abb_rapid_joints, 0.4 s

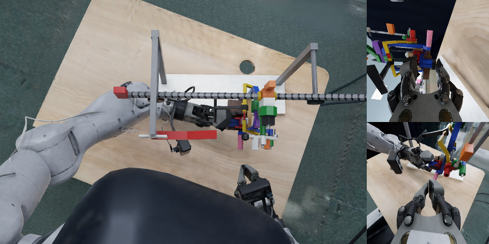R joints -29 -24 -38 -119 -30 34 -35, 275 -121 171, 72 62 -32, 65 -76 1, 0. L joints 54 -79 -34 -37 139 34 60, 378 -40 117, 11 -99 -2, -12 1 -99, 43. Camera 193 9 1092, 15 6 -99, 37 -93 0
T_ROB_R: MoveAbsJ [-29.1,-24.1,-38.3,-119.4,-29.8,34.2,-35.4], vmax, fine, tool0;
T_ROB_R: g_MoveTo 0.0;
T_ROB_L: MoveAbsJ [54.0,-79.1,-34.1,-37.4,138.9,34.2,59.8], vmax, fine, tool0;
T_ROB_L: g_MoveTo 43.0;

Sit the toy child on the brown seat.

T_ROB_L: MoveAbsJ [53.2,-80.9,-34.1,-34.3,138.7,35.3,60.6], vmax, fine, tool0;
T_ROB_L: g_MoveTo 0.0;
